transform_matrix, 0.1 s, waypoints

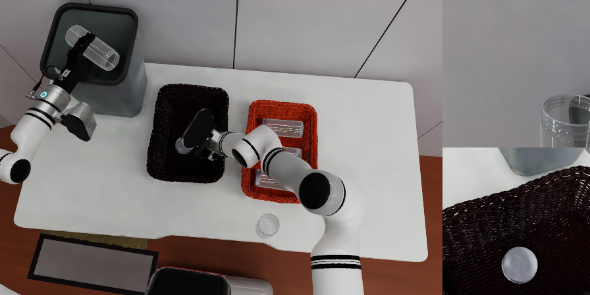R 472 42 111, 32 39 -86, 90 -40 16, 61. L 580 307 365, 96 -25 -16, -13 11 -98, 51. Camera 111 -47 1110, 33 4 -94, 11 -99 0
right matrix: 0.288 0.901 0.324 0.472 0.829 -0.404 0.387 0.042 0.480 0.157 -0.863 0.111; gripper: 0.061
left matrix: -0.259 -0.131 0.957 0.580 -0.963 0.113 -0.245 0.307 -0.076 -0.985 -0.156 0.365; gripper: 0.051

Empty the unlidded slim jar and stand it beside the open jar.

right matrix: 0.268 0.917 0.296 0.474 0.854 -0.368 0.367 -0.020 0.445 0.154 -0.882 0.135; gripper: 0.062
left matrix: -0.350 -0.245 0.904 0.542 -0.932 -0.004 -0.362 0.257 0.093 -0.969 -0.227 0.358; gripper: 0.033
